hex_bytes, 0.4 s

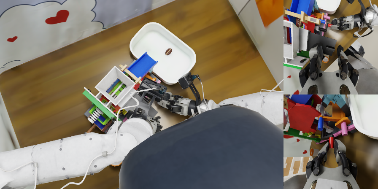R 68 961 189, -90 33 29, 44 74 50, 15. L 19 804 111, 18 90 39, 91 0 -42, 44. Camera 1030, 0 98 21, 100 0 0

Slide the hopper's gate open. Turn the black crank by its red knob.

8537B27CE800800800FFF800800800800800800A1F
